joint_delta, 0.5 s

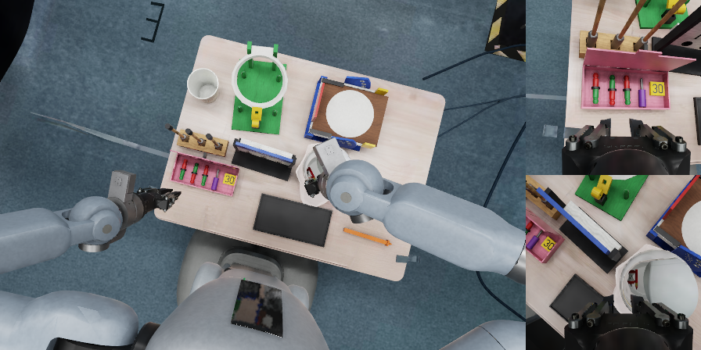R joints 37 49 -87 120 139 -41 48, 334 -80 216, 4 12 -99, 64 -77 -7, 23. L joints 68 8 22 -132 -106 6 -22, 209 271 127, 26 -25 -93, 0 -97 26, 26. Camera 273 36 1138, 4 1 -100, 26 -97 0

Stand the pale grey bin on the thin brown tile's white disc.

R554602424462521510471501 L500500500500500500500499
